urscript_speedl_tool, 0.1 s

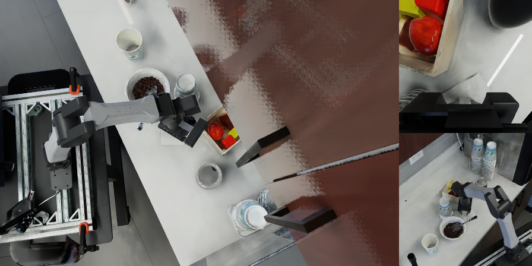R -88 1228 266, 18 98 -12, -54 0 -84, 31. Camera 1246, 1 98 19, 100 -1 0

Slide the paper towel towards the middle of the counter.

speedl(in_tool([0.000, 0.000, 0.000, 0.00, 0.00, 0.00]), a=5)
rq_move(151)
